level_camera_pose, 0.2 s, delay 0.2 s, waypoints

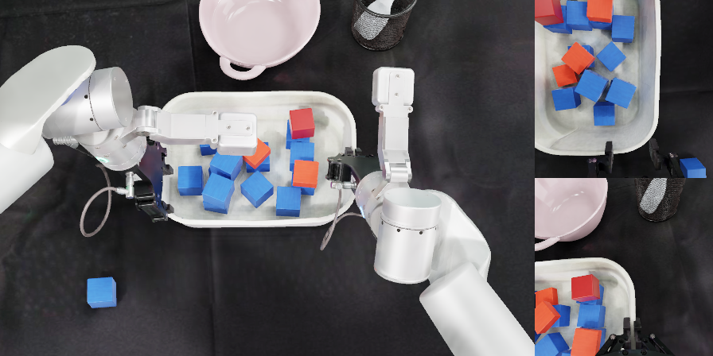R 111 1046 421, -12 76 64, 99 14 2, 4. L -129 1012 366, 21 98 1, 5 0 -100, 44. Camera 1110, 0 94 35, 100 0 0
R528761355488576564599514502004 L468753341521598501505500400044

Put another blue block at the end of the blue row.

R528762355488576564599514502000 L471752347520598501505500400045
